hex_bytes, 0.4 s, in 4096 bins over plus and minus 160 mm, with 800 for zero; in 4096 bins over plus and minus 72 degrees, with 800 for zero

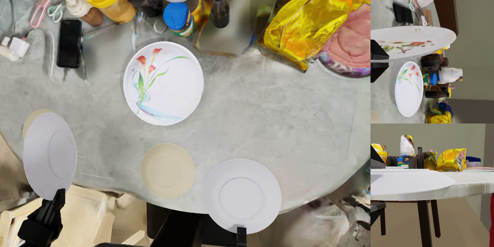R 37 703 -346, 0 17 99, 0 99 -17, 47. L -445 516 -207, 33 23 92, 93 10 -36, 3. Camera 712, -19 98 -4, 98 19 0

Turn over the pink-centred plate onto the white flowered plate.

80080080080080080090C7FF80E814802807BDEFFF
